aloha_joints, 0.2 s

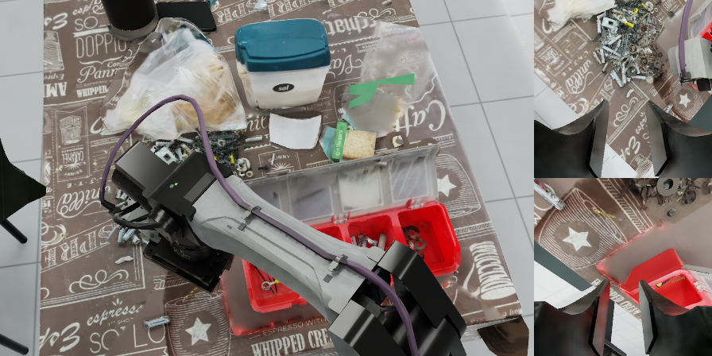R joints 52 121 103 -65 -3 -11, 245 91 85, 3 14 -99, 89 -45 -4, 30. L joints 36 91 88 -74 54 58, 312 309 237, 58 -57 -58, -56 -80 22, 38. Camera -1 -1 868, 45 3 -89, 1 -100 -2
[0.628, 1.586, 1.536, -1.290, 0.935, 1.010, 0.43, 0.914, 2.115, 1.800, -1.131, -0.059, -0.187, 0.35]

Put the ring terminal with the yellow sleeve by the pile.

[0.628, 1.586, 1.536, -1.290, 0.935, 1.010, 0.44, 0.861, 1.997, 1.656, -1.049, -0.152, -0.465, 0.34]
